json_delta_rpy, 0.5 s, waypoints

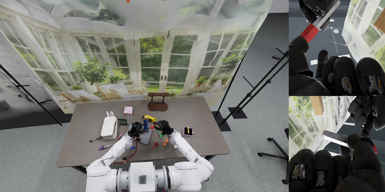R 400 -105 292, -4 100 2, -59 -1 -81, 5, tips -8 -143 201, 0 -147 190, -10 -118 108, 4 -116 106, 15 -113 97. L 380 -41 304, -19 -97 14, 62 0 79, 30, tips -18 138 198, -5 164 187, -8 128 111, 4 125 96, 20 119 86. Camera -103 -8 1268, 65 -3 -76, -5 -100 -1

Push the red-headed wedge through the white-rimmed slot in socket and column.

{"right": {"position": {"x": -0.1, "y": 0.1, "z": -0.1}, "rotation": {"roll": 0.0, "pitch": 0.0, "yaw": 0.1}, "grip": 0.00, "thumb": {"thumb_x": -0.1, "thumb_y": -0.1, "thumb_z": 0.0}, "index": {"index_x": 0.0, "index_y": -0.1, "index_z": 0.1}, "little": {"little_x": -0.1, "little_y": 0.0, "little_z": -0.1}}, "left": {"position": {"x": -8.7, "y": -40.3, "z": 5.8}, "rotation": {"roll": 0.2, "pitch": -0.6, "yaw": 0.1}, "grip": 0.33, "thumb": {"thumb_x": 0.0, "thumb_y": -0.1, "thumb_z": 0.0}, "middle": {"middle_x": -0.1, "middle_y": 0.0, "middle_z": -0.1}}}
